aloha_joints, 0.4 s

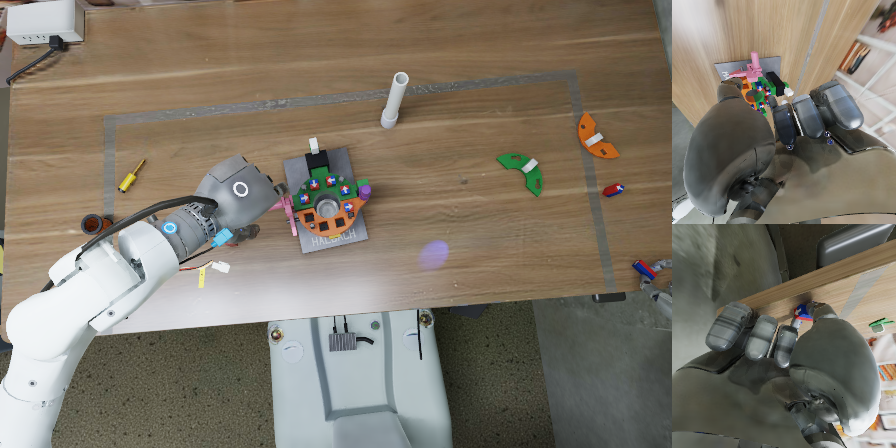R joints -103 -29 38 -91 -16 11 2, 313 -610 11, 43 24 -87, -54 84 -4, 14, tips -51 -149 233, -51 -170 232, -27 -142 136, -6 -143 132, 16 -145 128. L joints 38 54 15 -120 35 -27 -50, 491 134 211, 12 8 -99, 81 -59 5, 48, tips -53 140 228, -52 198 229, -21 153 128, -1 156 123, 20 157 118. Camera 347 29 888, 16 -2 -99, -11 -99 0
[0.663, 0.947, 0.258, -2.087, 0.607, -0.478, -0.873, 0.51, -0.053, 0.140, 0.228, -0.052, 0.198, 0.229, -0.021, 0.153, 0.128, -0.001, 0.156, 0.123, 0.020, 0.157, 0.118, -1.794, -0.507, 0.657, -1.585, -0.285, 0.185, 0.040, 0.15, -0.051, -0.149, 0.233, -0.051, -0.170, 0.232, -0.027, -0.142, 0.136, -0.006, -0.143, 0.132, 0.016, -0.145, 0.128]

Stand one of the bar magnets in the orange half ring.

[0.663, 0.947, 0.258, -2.087, 0.607, -0.478, -0.873, 0.53, -0.053, 0.140, 0.228, -0.051, 0.198, 0.229, -0.021, 0.153, 0.128, -0.001, 0.156, 0.123, 0.020, 0.157, 0.118, -1.908, -0.540, 0.688, -1.758, -0.442, 0.180, 0.016, 0.00, -0.051, -0.149, 0.233, -0.051, -0.170, 0.232, -0.027, -0.142, 0.136, -0.006, -0.143, 0.132, 0.016, -0.145, 0.128]
